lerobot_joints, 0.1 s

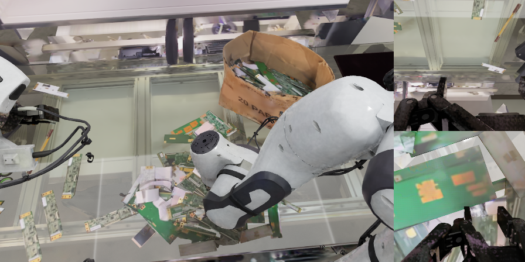R joints 24 4 19 -157 -10 143 -16, 230 -96 34, -17 -27 -95, -91 41 5, 38. L joints 1 -63 9 -161 6 127 2, 350 362 388, 47 1 -88, -2 100 0, 88. Camera -68 42 950, 54 -5 -84, -9 -100 0
{"right_j1.pos": 24.4, "right_j2.pos": 4.4, "right_j3.pos": 19.5, "right_j4.pos": -156.7, "right_j5.pos": -10.3, "right_j6.pos": 143.0, "right_j7.pos": -15.6, "right_grip.pos": 43, "left_j1.pos": 0.6, "left_j2.pos": -62.7, "left_j3.pos": 9.2, "left_j4.pos": -160.9, "left_j5.pos": 6.1, "left_j6.pos": 126.6, "left_j7.pos": 1.5, "left_grip.pos": 100}

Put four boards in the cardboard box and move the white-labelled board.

{"right_j1.pos": 24.5, "right_j2.pos": 2.5, "right_j3.pos": 19.9, "right_j4.pos": -156.9, "right_j5.pos": -8.8, "right_j6.pos": 141.4, "right_j7.pos": -16.6, "right_grip.pos": 0, "left_j1.pos": 0.6, "left_j2.pos": -62.7, "left_j3.pos": 9.2, "left_j4.pos": -160.9, "left_j5.pos": 6.1, "left_j6.pos": 126.6, "left_j7.pos": 1.5, "left_grip.pos": 100}
